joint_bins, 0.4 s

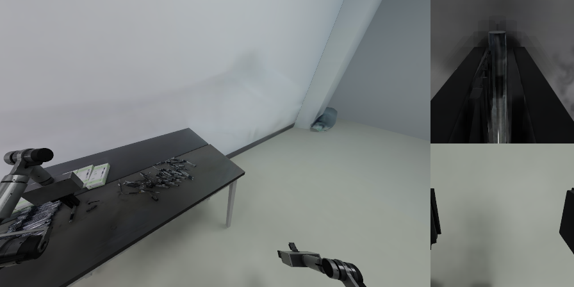R joints 118 -91 -59 -79 11 52 -9, 531 -389 -291, 34 3 -94, 0 -100 -3, 72. L joints 17 46 -112 -65 -22 117 -24, 651 696 17, 0 0 -100, 56 -83 0, 8. Base. Camera 331 1 588, 82 0 -57, 0 -100 -1

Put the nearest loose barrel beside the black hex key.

128 128 128 128 128 128 128 254 129 129 127 129 128 126 128 70 128 128 128
